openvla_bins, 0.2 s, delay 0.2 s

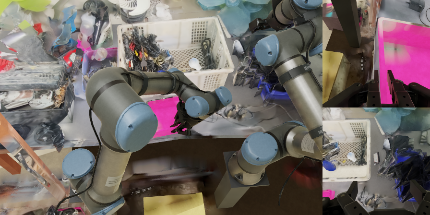R 383 -289 1084, -5 4 100, 99 -9 6, 88. L 55 95 1297, -59 46 66, -20 -88 43, 17. Camera 1211, 0 -53 -85

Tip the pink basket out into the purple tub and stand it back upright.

128 128 128 128 128 128 255 137 121 117 128 128 128 116
